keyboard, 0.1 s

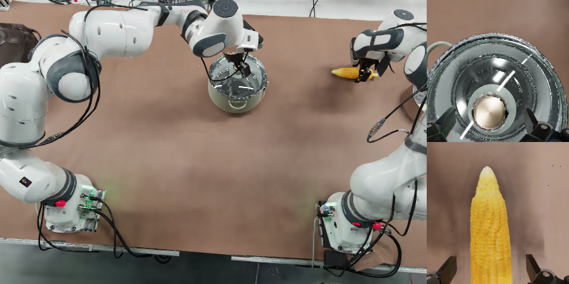R 686 1053 775, 0 100 0, 9 0 100, 86. L 104 888 675, 20 97 15, 59 0 -81, 86. Camera 1071, 1 93 37, 100 -1 0

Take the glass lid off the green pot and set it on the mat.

-
